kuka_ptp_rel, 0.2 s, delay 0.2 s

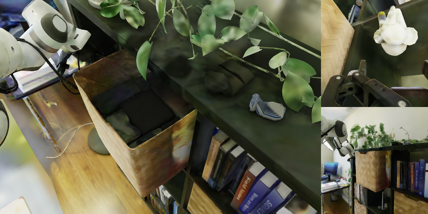R joints 33 29 10 -86 -46 114 90, 629 372 146, 45 -36 -81, 51 85 -10, 87. Camera 305 -297 778, 43 49 -76, 75 -66 0

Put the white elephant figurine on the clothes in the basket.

GRIP(87.4)
